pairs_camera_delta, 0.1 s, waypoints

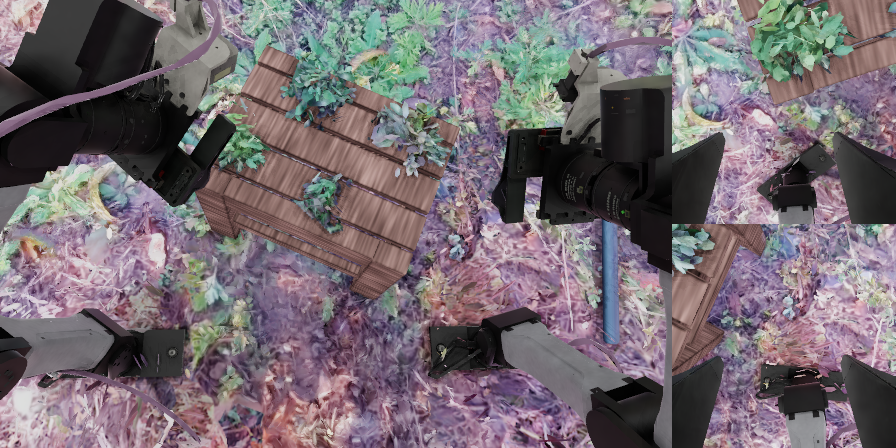R 238 -39 596, -15 -30 94, 99 -7 14, 87. L -180 -79 552, 27 -13 95, 75 65 -12, 82. Camera 850, 6 -27 -96

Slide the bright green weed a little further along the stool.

R: position x=+0 y=+0 z=+0 rotation rx=+0.0 ry=+0.0 rz=-0.1 grip=+1 | L: position x=-61 y=-4 z=-25 rotation rx=+4.6 ry=+0.2 rz=-8.8 grip=+1
